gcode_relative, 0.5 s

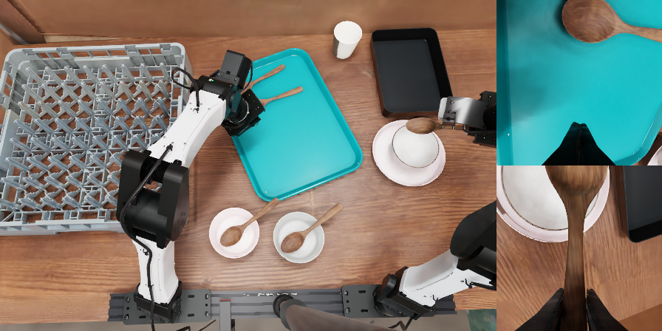R 340 -430 188, 23 -9 -97, 94 -24 24, 13. L 431 37 86, 19 -36 -91, 46 -79 41, 0. Camera 24 36 891, 34 2 -94, -2 -100 -3

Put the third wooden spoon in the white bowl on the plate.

T1 G91 G1 X-2.0 Y-6.5 Z-20.8 A-0.5 B0.2 C-2.3 S0.0
